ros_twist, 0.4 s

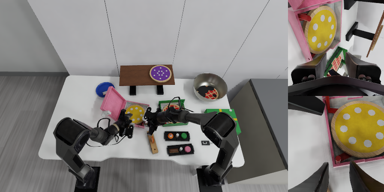R 272 15 79, 24 57 -79, 92 -38 0, 27. L 288 109 106, 69 -50 -51, 53 -13 84, 35. Camera -131 37 982, 54 -1 -84, -1 -100 0

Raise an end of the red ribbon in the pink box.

right_twist: {linear: {x: 0.011, y: 0.016, z: -0.026}, angular: {x: 0.00, y: 0.01, z: 0.00}}
right_gripper: {position: 0.026}
left_twist: {linear: {x: 0.000, y: 0.000, z: 0.000}, angular: {x: 0.00, y: 0.00, z: 0.00}}
left_gripper: {position: 0.036}
